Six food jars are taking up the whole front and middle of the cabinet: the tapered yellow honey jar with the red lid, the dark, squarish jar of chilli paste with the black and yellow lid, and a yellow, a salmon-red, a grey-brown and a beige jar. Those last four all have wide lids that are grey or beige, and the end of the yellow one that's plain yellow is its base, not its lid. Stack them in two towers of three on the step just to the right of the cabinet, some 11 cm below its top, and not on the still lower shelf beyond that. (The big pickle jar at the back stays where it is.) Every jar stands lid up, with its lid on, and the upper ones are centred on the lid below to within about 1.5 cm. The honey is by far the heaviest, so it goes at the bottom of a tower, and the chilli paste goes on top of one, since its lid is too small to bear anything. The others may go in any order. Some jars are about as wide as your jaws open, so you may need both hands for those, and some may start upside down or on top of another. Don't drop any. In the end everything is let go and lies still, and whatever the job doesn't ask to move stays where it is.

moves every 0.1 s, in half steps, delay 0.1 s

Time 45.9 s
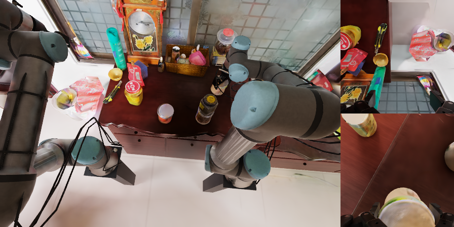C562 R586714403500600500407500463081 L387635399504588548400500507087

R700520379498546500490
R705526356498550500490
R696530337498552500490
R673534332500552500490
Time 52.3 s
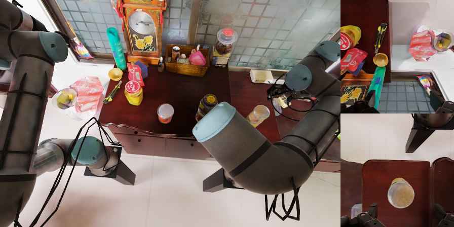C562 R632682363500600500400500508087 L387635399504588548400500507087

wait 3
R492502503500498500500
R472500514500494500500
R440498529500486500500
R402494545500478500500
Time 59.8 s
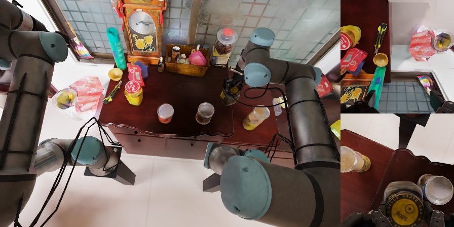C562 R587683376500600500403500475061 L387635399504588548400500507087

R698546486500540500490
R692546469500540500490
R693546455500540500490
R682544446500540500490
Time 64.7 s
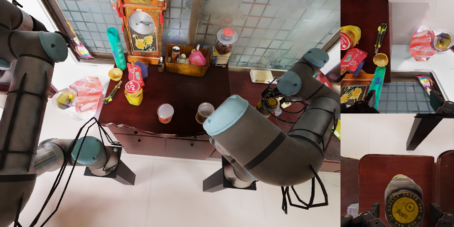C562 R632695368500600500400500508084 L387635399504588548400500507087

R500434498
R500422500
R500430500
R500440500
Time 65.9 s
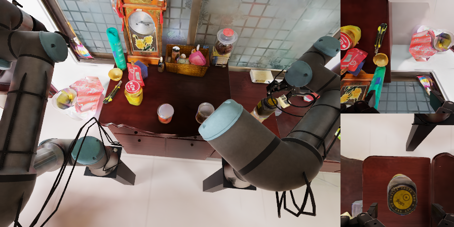C562 R632682368500600500400500508087 L387635399504588548400500507087

hold
R499500504
R491496520500498500500
R478492542500496500500
R460486571500492500500
R441480602500490500500
R414476630500486500500
R382474655500484500500
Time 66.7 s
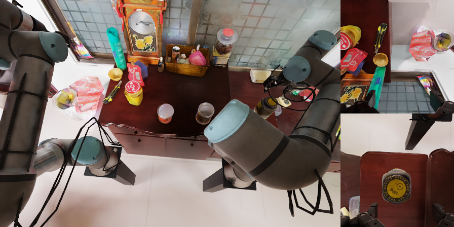C562 R627680377500600500400500504087 L387635399504588548400500507087

R346476675500480500500
R306482689500478500500
R338488648500482500500
R302494649500482500500
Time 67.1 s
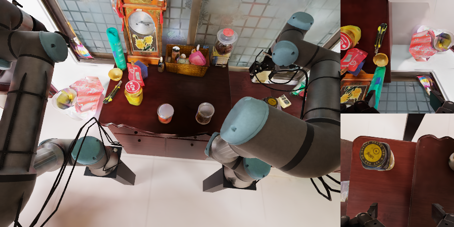C562 R612677395500600500400500497087 L387635399504588548400500507087

R263500645500480500500
R303502613500484500500
R254510612500482500500
R311510577500486500500
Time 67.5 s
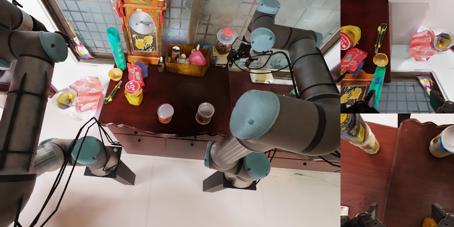C562 R585677414500600500401500489087 L387635399504588548400500507087

R256516575500484500500
R202526563500482500500
R248522546500484500500
R199532529500482500500
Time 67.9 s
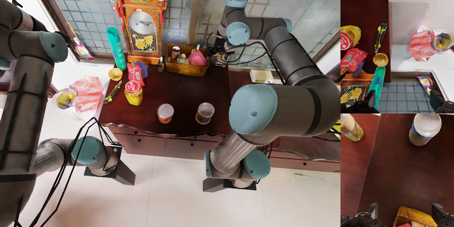C562 R560679422500600500401500483087 L387635399504588548400500507087

R274526514500488500500
R228536493500486500500
R292528489500488500500
R242538466500486500500
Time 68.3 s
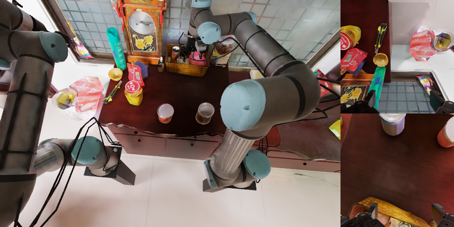C562 R528682424500600500403500477087 L387635399504588548400500507087

R303530467500490500500
R259540443500486500500
R231548417500486500500
R279542426500488500500
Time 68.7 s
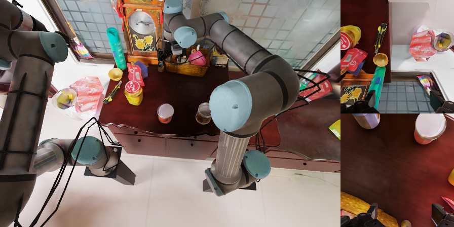C562 R497686419500600500404500471087 L387635399504588548400500507087

R265548406500488500500
R271548393500488500500
R323538413500490500500
R332538408500490500500
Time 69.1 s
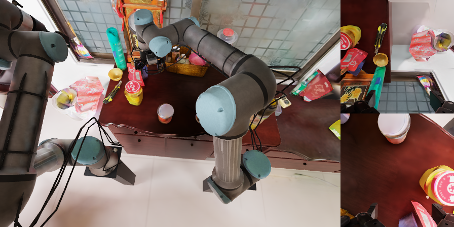C562 R473691410500600500406500467087 L387635399504588548400500507087

R360534414500492500500
R388528428500494500500
R422520449
R453514469
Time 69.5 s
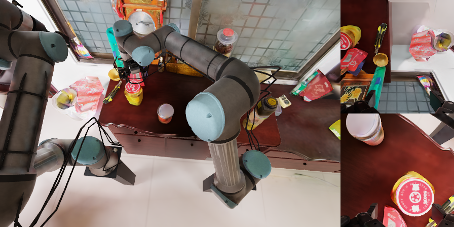C562 R455695400500600500407500463087 L387635399504588548400500507087

R475508484
R487506492
R493504497
R496502499
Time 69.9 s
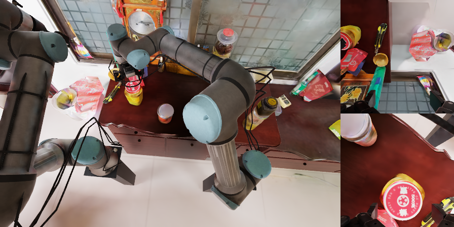C562 R451696397500600500407500463087 L387635399504588548400500507087

hold
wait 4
R502512500
R502524502
R504536501
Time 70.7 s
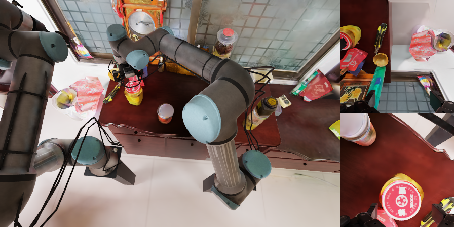C562 R451696397500600500407500463087 L387635399504588548400500507087

R504546501
R506550501
R507544503
R505544503
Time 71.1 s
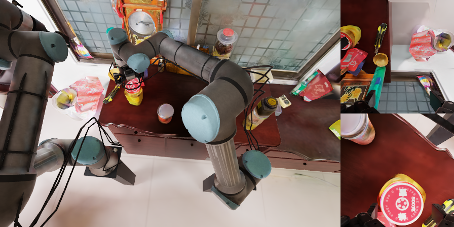C562 R451701397500600500407500463087 L387635399504588548400500507087

R504544501
R504546501
R504540501
R504536501
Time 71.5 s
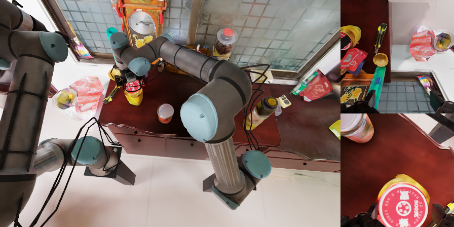C562 R451706397500600500407500463087 L387635399504588548400500507087

R502530502
R502524500
R502520500
R502514500500500500491
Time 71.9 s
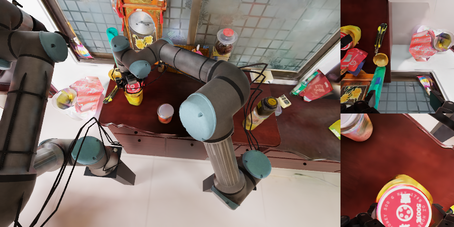C562 R451710397500600500407500463087 L387635399504588548400500507087

R502508500500500500491
R502504500500500500485
R502502500500500500485
R502500500500500500460
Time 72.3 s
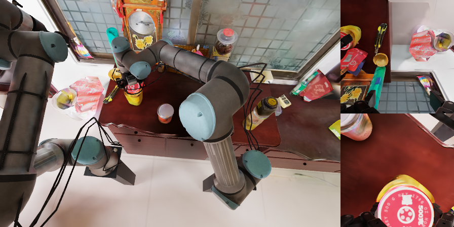C562 R451711397500600500407500463080 L387635399504588548400500507087

R504500499500500498460
R504490499500500498460
R504482499
R514450498
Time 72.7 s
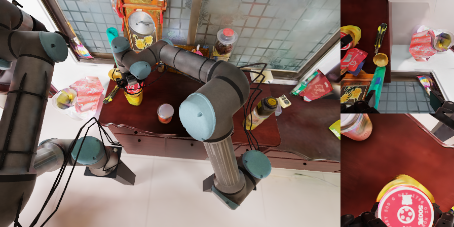C562 R451711397500600500407500463079 L387635399504588548400500507087

R524420496
R555392492
R583376487
R609376484
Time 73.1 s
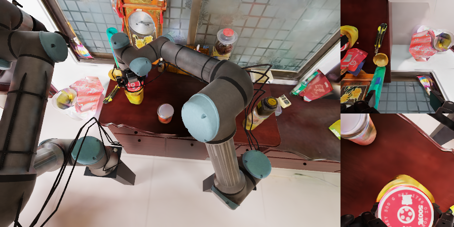C562 R454704396501600499407501463079 L387635399504588548400500507087

R626380479
R620394480
R610406481
R583426485
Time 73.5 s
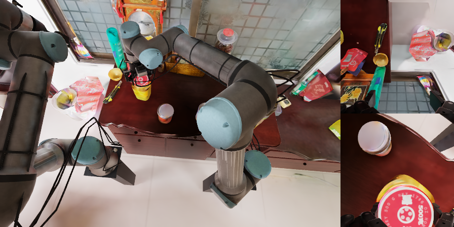C562 R467690394501600500407501463079 L387635399504588548400500507087

R559440491
R536458495
R522472497
R512482498
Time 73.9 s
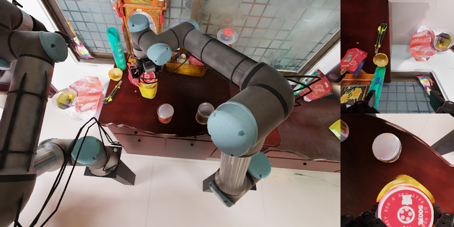C562 R475682393501600500407501463079 L387635399504588548400500507087

R508488499
R506492501
R504494501
R504494501
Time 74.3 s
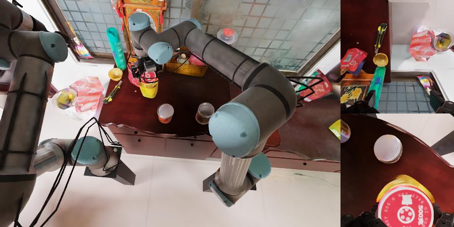C562 R476682393501600500407501463079 L387635399504588548400500507087

R502496502
hold
hold
hold
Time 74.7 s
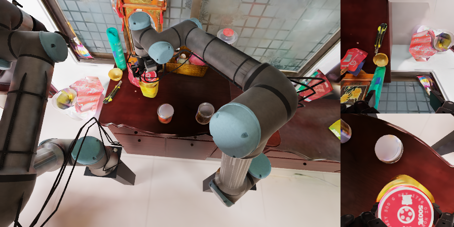C562 R476681393501600500407501463079 L387635399504588548400500507087

hold
R511500506
R547494527500504500490
R601488555500508502490
R668480584500512502490
R738472604500518500490
R703476585500514500490
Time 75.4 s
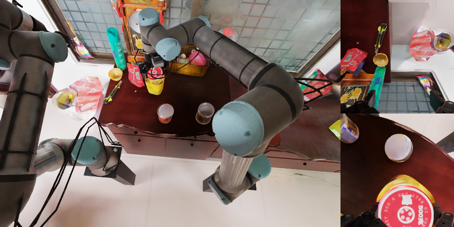C562 R487680399500600500406500465079 L387635399504588548400500507087

R747474582500518500490
R790474570500522500490
R738480551500518500490
R781480537500522500490
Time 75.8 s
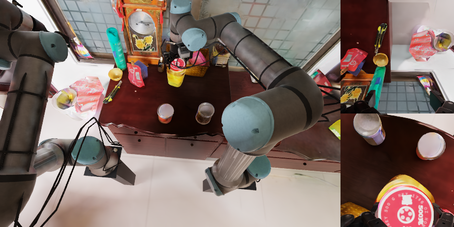C562 R516676410500600500404500472079 L387635399504588548400500507087

R707486519498516500490
R747486503498518500490
R778486482498522500490
R728490480500518500490
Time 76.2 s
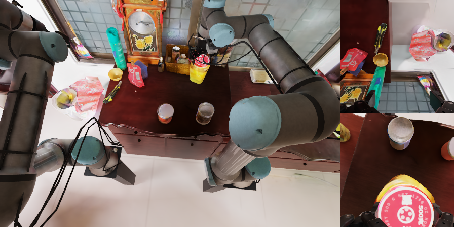C562 R546674413500600500402500480079 L387635399504588548400500507087

R749492458500520500490
R746496439500522500490
R747498420500522500490
R690500433500518500490
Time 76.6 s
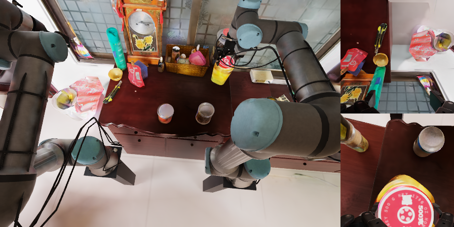C562 R580672408500600500401500490079 L387635399504588548400500507087

R667502428500516500490
R634504433500514500490
R603504444500510500490
R571504461500508500490
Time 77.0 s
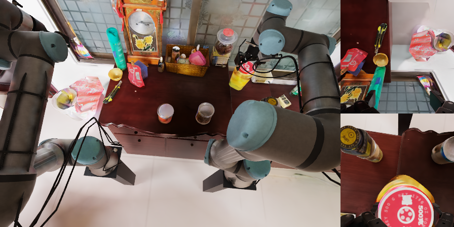C562 R598672401500600500400500496079 L387635399504588548400500507087

R541504476
R522502487
R509502495
R504502497
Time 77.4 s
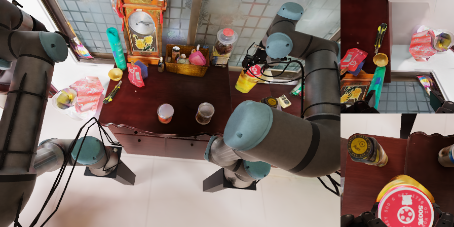C562 R605673397500600500400500498079 L387635399504588548400500507087

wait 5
R509512509
R531548530500502500490
R563600557500504500490
R599662580500506500490
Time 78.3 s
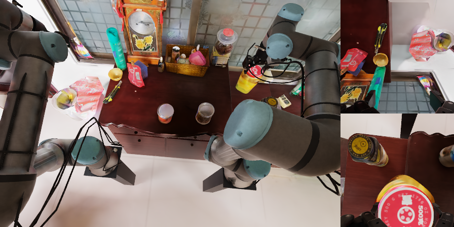C562 R607676399500600500400500499079 L387635399504588548400500507087

R629716590500510500490
R608684571500508500490
R616712561500510500490
R616726543500510502490
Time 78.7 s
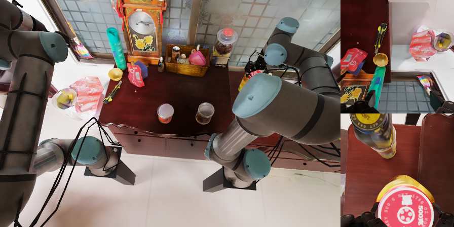C562 R619695408500600500400500502079 L387635399504588548400500507087

R590682531500508502490
R588688517500508502490
R576672507500506500490
R561646501
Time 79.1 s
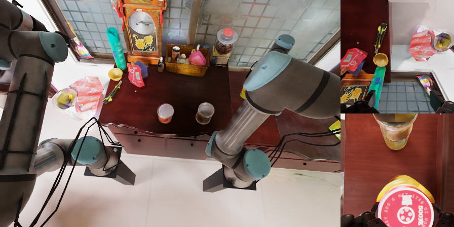C562 R631719412500600500400500506079 L387635399504588548400500507087

R542604498
R526566496
R514536498
R506518499
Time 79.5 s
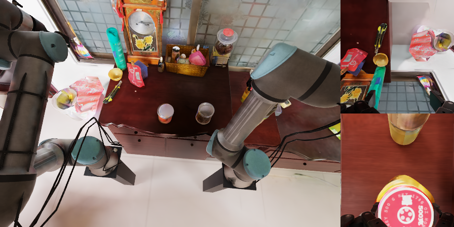C562 R637733412500600500400500507079 L387635399504588548400500507087

R504508499
R502504500
hold
hold
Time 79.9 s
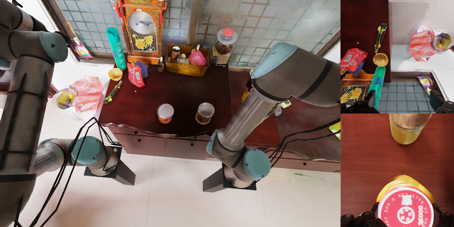C562 R638734412500600500400500507079 L387635399504588548400500507087

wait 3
R500502500
R500504500
R500506500
R500506500
R500508500
R500508500
R500508500
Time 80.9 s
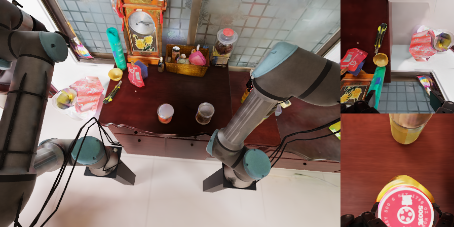C562 R638735412500600500400500507079 L387635399504588548400500507087

R500508500
R500508500
R500508500
R500510500
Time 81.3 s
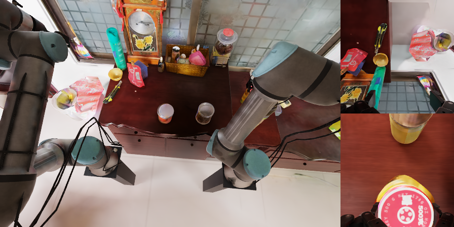C562 R638736412500600500400500507079 L387635399504588548400500507087

R500510500
R500510500
R500508500
R500508500
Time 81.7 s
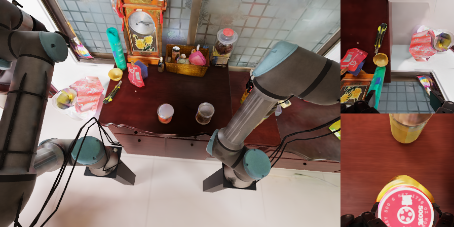C562 R638737412500600500400500507079 L387635399504588548400500507087

R500508500
R500508500
R498510500
R500500500
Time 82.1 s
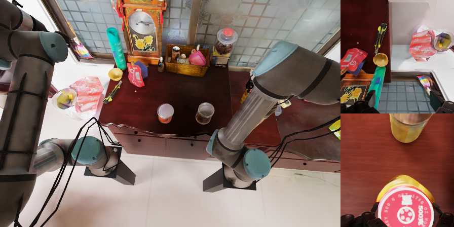C562 R638738412501600500400501507080 L387635399504588548400500507087

hold
R500498498
R500496498
R500496498
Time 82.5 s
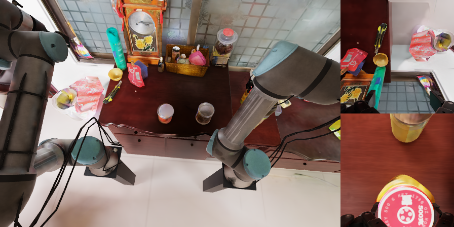C562 R638738412501600500400501507079 L387635399504588548400500507087

R498496498500500500514
R498494500500500500508
R498494500500500500508
R500494500502500500508
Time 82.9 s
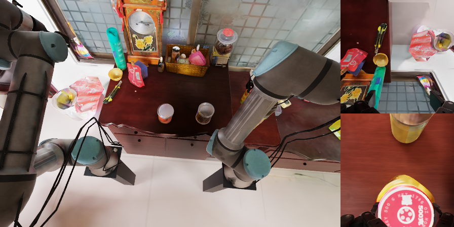C562 R638738412500600500400500507080 L387635399504588548400500507087

R500472500502500500507
R500450500
R498426498
R500408500
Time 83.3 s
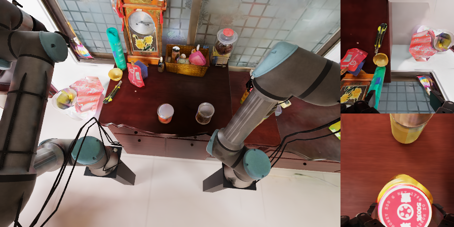C562 R638735412501600501400501507087 L387635399504588548400500507087

R500416500
R500430500
R500454500
R500474500
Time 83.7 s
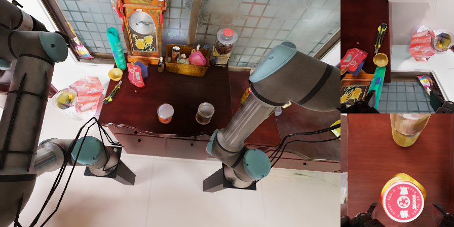C562 R638725412501600501400501507087 L387635399504588548400500507087

R500488500
R500494500
hold
hold
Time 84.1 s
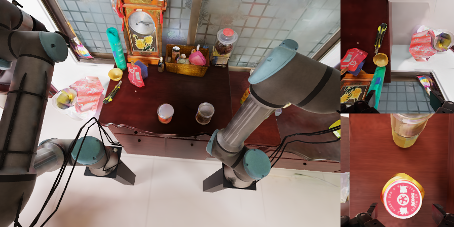C562 R638722412501600501400500507087 L387635399504588548400500507087

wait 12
R475492498500496500500
R410472491498486500500
R318446473498472500500
R219418437500456500500
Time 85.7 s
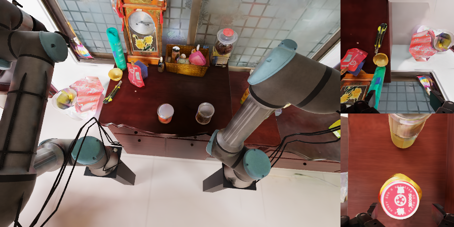C562 R634722412500600500400500505087 L387635399504588548400500507087

R254430440500460500500
R207422395500450500500
R284444411500462500500
R247442364500452500500
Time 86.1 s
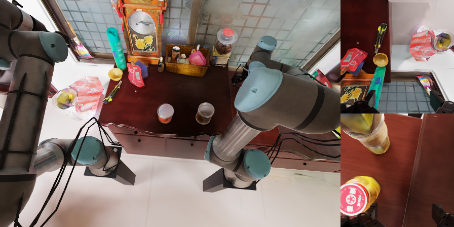C562 R603713405500600500401500488087 L387635399504588548400500507087

R311458389500464500500
R286456344500456500500
R344470376500466500500
R333472343500460500500
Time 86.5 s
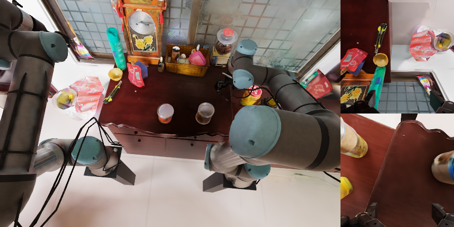C562 R577707390500600500404500471087 L387635399504588548400500507087

R348478335500460500500
R372484349500464500500
R410488388500474500500
R447494429500484500500
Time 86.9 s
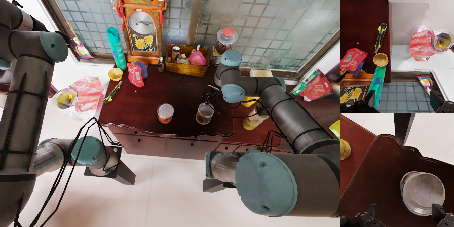C562 R559704372500600500410500456087 L387635399504588548400500507087

R472496462500492500500
R487498480
R493498491
R497498494
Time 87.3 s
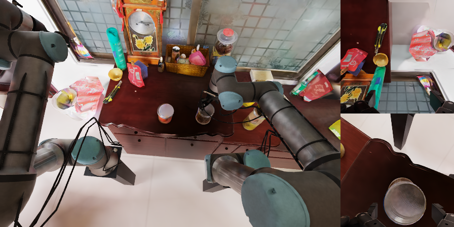C562 R554704366500600500412500452087 L387635399504588548400500507087

hold
hold
hold
hold
